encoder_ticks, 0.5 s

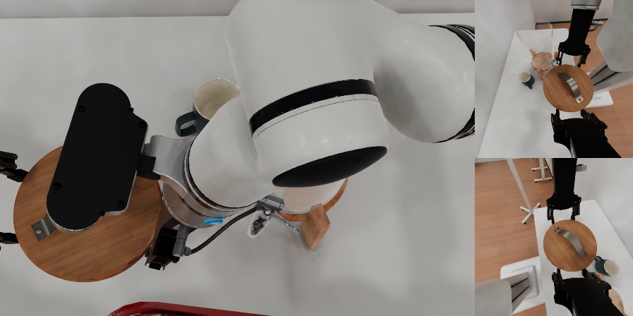R joints 83 94 -117 -107 78 91 26, 240 61 273, 10 32 -94, 96 -27 1, 59. L joints -62 -28 156 101 40 60 -100, 269 220 277, -1 -38 -93, -100 9 -2, 59. Camera 104 -4 770, 38 -3 -93, -8 -100 0
2995,3122,713,836,2934,3089,2340,59,1342,1733,3823,3194,2505,2728,905,59

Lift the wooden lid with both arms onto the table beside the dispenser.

2945,3259,587,820,2723,3001,2444,59,1447,1638,3861,3190,2546,2636,1009,59
